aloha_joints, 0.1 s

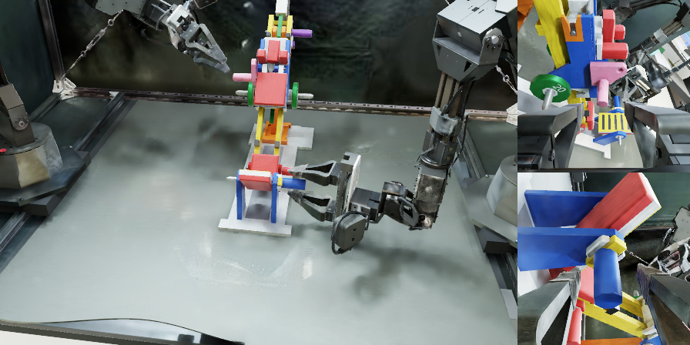R joints 24 33 56 38 -90 -92, -31 -57 85, 24 97 1, 0 -1 100, 40. L joints 53 -3 34 -77 65 67, 161 99 220, -37 -85 -36, -71 1 71, 40. Camera -745 -87 587, 82 11 -56, 13 -99 0
[0.917, -0.046, 0.585, -1.344, 1.138, 1.174, 0.59, 0.423, 0.575, 0.981, 0.659, -1.578, -1.599, 0.59]

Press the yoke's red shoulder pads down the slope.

[0.917, -0.046, 0.585, -1.344, 1.138, 1.174, 0.61, 0.451, 0.574, 1.010, 0.679, -1.595, -1.585, 0.60]
